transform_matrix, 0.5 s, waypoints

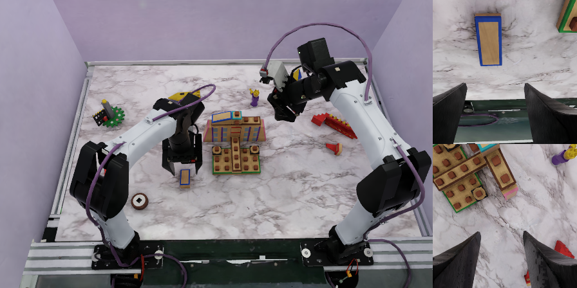R 358 -140 224, 31 51 -80, 89 -44 7, 48. L 235 140 89, 0 -4 -100, 3 -100 4, 65. Camera -166 52 944, 50 -1 -87, -1 -100 0
right matrix: 0.319 0.894 0.313 0.358 0.735 -0.442 0.514 -0.140 0.599 0.066 -0.798 0.224; gripper: 0.048
left matrix: 0.999 0.035 0.002 0.235 0.035 -0.998 -0.044 0.140 0.000 0.044 -0.999 0.089; gripper: 0.065

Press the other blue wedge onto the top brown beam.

right matrix: 0.442 0.718 0.538 0.322 0.636 -0.674 0.376 -0.213 0.632 0.176 -0.755 0.225; gripper: 0.050
left matrix: 0.999 0.046 -0.015 0.231 0.046 -0.999 0.003 0.147 -0.014 -0.003 -1.000 0.067
